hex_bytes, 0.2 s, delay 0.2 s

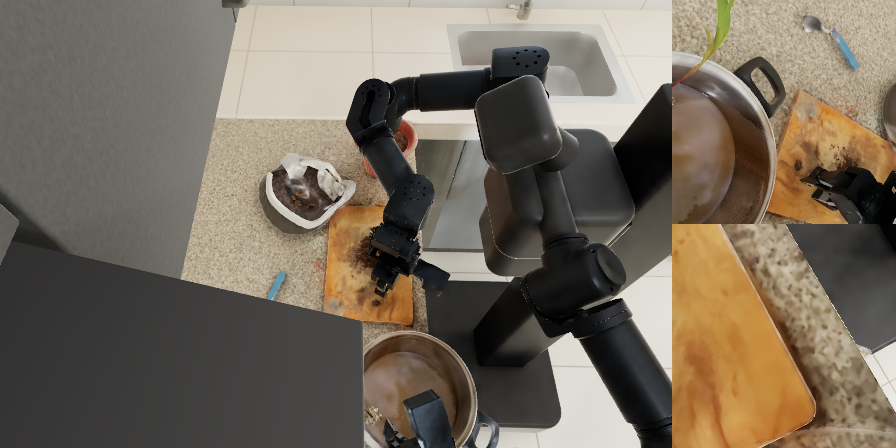R 121 1029 460, 0 100 0, -52 0 -85, 35. L 113 809 116, -20 77 61, 94 -1 33, 41. Camera 1054, 0 85 53, 100 0 0

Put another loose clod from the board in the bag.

80080080080C7F87FFFFF8008008008008008009FA
